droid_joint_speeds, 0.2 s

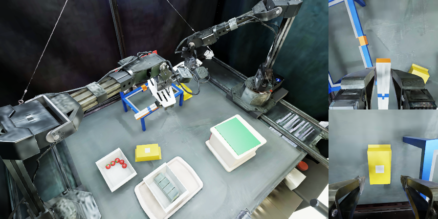R joints -47 5 27 1 55 -135, 258 -223 88, 4 5 -100, 3 100 5, 63. L joints 13 17 -10 6 72 22, 129 14 194, 15 -15 -98, -97 17 -17, 19. Camera -246 265 681, 53 -38 -76, -59 -81 0

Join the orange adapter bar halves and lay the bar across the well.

[-0.03, 0.32, -0.04, 0.00, -0.06, -0.04, 0.00, 0.00, 0.07, -0.02, 0.10, -0.07, 0.41, 1.00]
